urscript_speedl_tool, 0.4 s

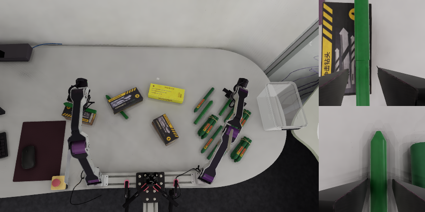R 547 1283 514, 19 96 22, 77 -1 -63, 33. L -381 1170 403, -27 96 7, 26 0 97, 38. Camera 1301, 5 94 33, 100 -5 0

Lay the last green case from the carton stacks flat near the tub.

speedl(in_tool([0.008, -0.011, -0.107, 0.00, 0.00, 0.00]), a=5) # right
rq_move(159) # right
speedl(in_tool([-0.005, -0.002, 0.050, 0.00, 0.00, -0.01]), a=5) # left
rq_move(144) # left
